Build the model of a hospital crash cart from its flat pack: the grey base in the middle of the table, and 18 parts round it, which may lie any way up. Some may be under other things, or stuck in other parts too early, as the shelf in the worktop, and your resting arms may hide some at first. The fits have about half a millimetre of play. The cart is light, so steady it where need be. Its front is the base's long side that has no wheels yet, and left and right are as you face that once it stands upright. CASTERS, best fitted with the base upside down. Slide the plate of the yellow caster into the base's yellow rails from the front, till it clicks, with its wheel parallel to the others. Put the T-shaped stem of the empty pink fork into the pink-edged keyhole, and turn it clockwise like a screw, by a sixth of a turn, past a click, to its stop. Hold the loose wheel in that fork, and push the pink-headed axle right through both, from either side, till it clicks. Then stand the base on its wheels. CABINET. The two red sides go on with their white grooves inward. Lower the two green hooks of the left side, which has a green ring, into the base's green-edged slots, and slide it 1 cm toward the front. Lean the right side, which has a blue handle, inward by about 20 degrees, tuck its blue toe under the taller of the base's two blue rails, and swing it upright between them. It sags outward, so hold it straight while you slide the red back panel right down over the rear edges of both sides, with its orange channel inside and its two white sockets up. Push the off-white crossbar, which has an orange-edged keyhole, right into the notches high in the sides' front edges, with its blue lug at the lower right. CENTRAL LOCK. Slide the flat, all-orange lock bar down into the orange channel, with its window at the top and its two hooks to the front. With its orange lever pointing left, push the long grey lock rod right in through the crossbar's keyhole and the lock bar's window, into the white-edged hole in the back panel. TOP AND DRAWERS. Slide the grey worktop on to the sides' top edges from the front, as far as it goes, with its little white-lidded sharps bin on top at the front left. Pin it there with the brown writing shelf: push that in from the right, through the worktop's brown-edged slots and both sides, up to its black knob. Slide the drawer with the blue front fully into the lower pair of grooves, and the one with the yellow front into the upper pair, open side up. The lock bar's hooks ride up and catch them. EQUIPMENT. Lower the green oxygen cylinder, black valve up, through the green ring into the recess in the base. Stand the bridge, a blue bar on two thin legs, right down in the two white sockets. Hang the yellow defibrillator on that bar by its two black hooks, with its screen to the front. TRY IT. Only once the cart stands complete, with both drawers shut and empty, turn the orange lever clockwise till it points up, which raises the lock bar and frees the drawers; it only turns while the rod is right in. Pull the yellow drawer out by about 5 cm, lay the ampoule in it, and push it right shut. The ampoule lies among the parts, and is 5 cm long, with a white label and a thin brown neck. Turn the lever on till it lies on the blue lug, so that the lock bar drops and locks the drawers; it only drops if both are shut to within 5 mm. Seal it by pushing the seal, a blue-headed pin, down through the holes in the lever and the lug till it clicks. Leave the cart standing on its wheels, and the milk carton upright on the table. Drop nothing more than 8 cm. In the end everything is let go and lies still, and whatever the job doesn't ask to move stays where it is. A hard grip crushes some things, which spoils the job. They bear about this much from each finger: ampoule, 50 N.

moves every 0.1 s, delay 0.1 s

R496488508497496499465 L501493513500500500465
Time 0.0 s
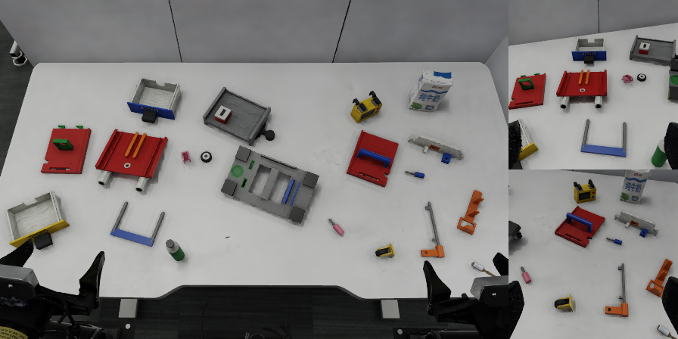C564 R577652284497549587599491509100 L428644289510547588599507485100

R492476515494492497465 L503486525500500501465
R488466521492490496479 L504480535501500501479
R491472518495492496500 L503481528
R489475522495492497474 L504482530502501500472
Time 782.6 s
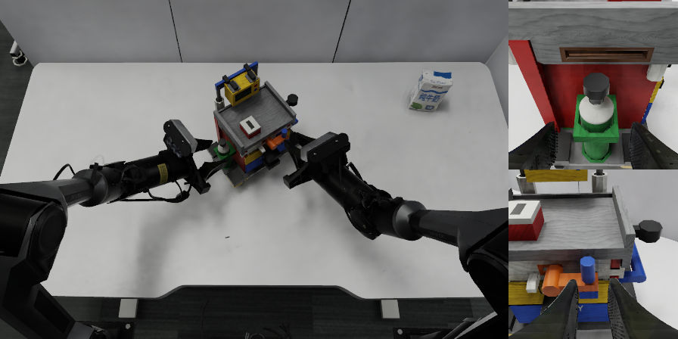C564 R518671350447529580583500556020 L479683349571550550558501418050

R533480511501509501500 L474489493501489501500
R532483512500509501500 L475492496501488501500
R528486512500508500500 L478495499501489502500
R523488510500507500500 L481496500500491502500
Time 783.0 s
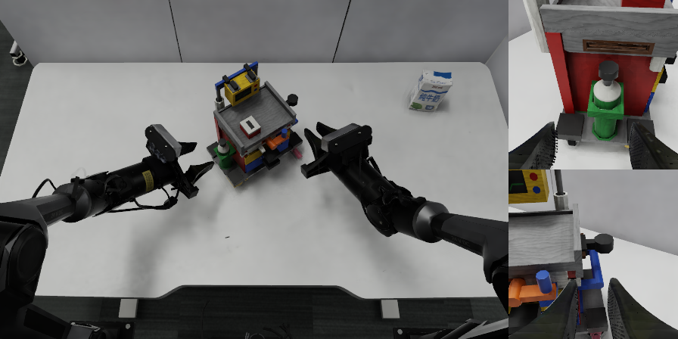C564 R528665353454527584588499548020 L472679346566549557565501424050

R514490506500505500500 L482497499500491502500
R507491504 L483498498500491502500
R503492502 L484499498500492502500
R501492502 L485499499500493502500
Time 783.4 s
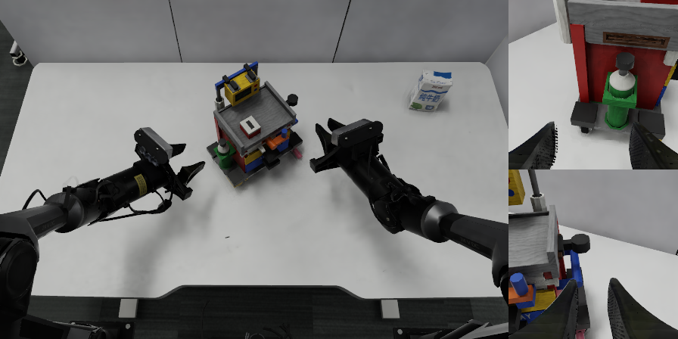C564 R532664354458529586590499544020 L467679345560550562571502430050

R501492502 L486499499500493502500
R501492502 L487499499500494502500
R500494502 L487499499500494502500
R500495502 L489499499500494502500
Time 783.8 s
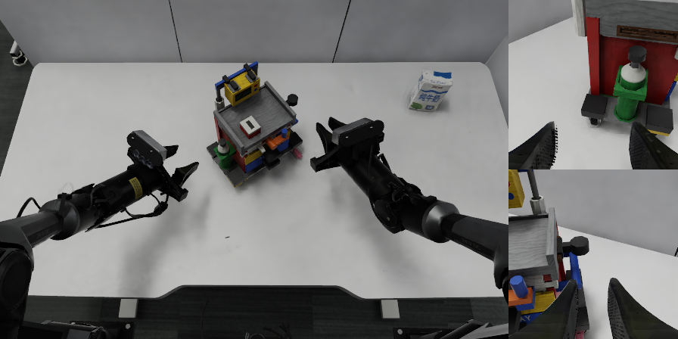C564 R532663354459528587590499543020 L464678345556551566575503434050

R500498501 L492499500500496501500
L494500501500497501500
L496499501
L497499500
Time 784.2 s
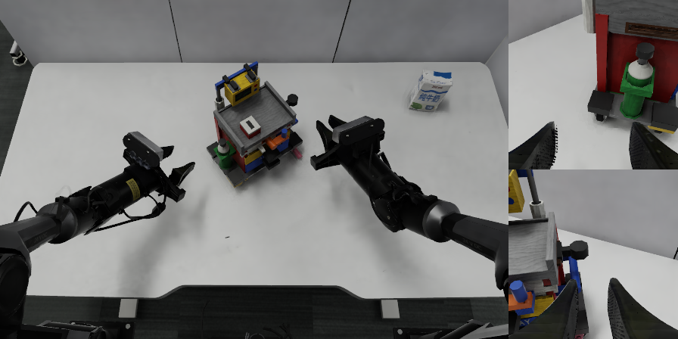C564 R532663355459528587590499543020 L462678344554551567577503436050

L497499500
L497500500
L498500500
hold
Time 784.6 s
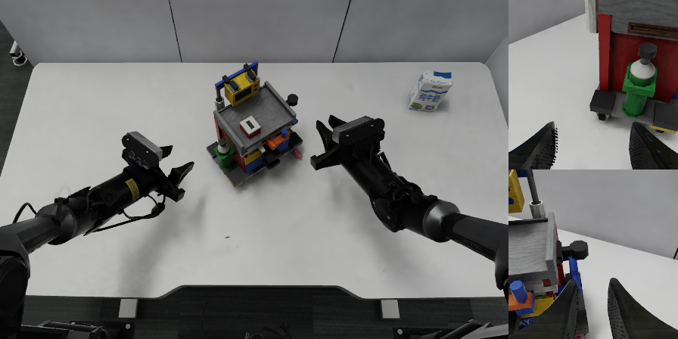C564 R532663355459528587590499543020 L461678344553551568578503437050

hold
hold
hold
hold
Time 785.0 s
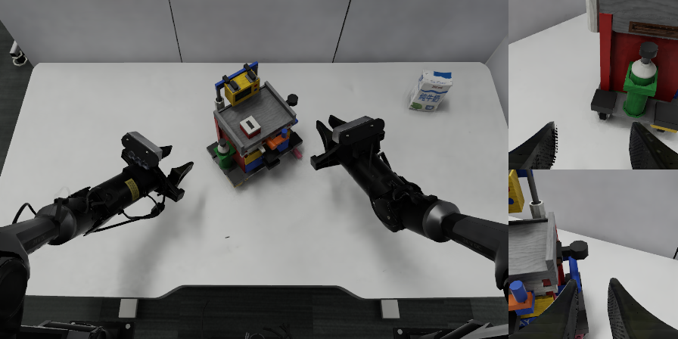C564 R532663355459528587590499543020 L461678344552551568578504437050

hold
hold
hold
hold
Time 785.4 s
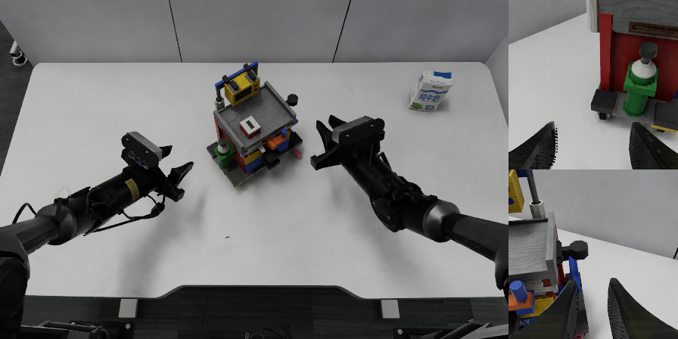C564 R532663355459528587590499543020 L461678344552551568578504437050

hold
hold
hold
hold
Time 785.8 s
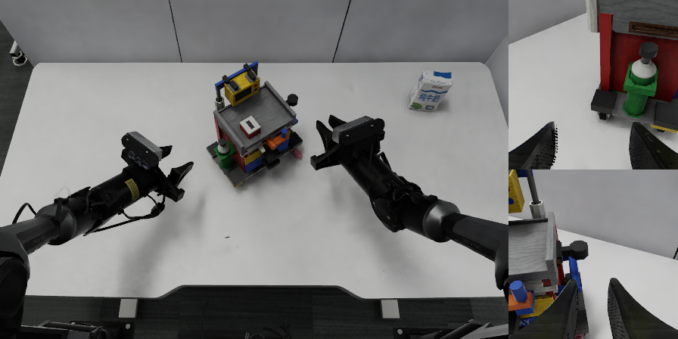C564 R532663355459528587590499543020 L461678344552551568578504437050

hold
hold
hold
hold
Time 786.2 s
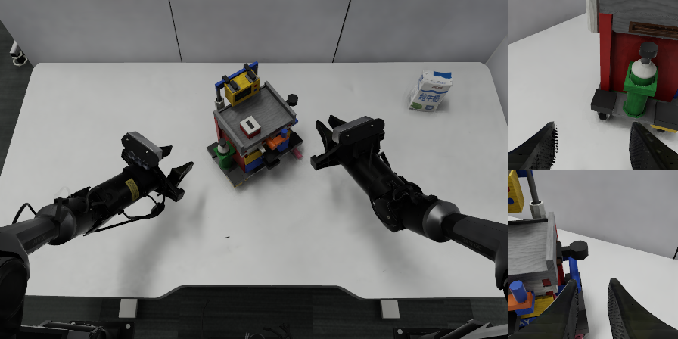C564 R532663355459528587590499543020 L461678344552551568578504437050

done
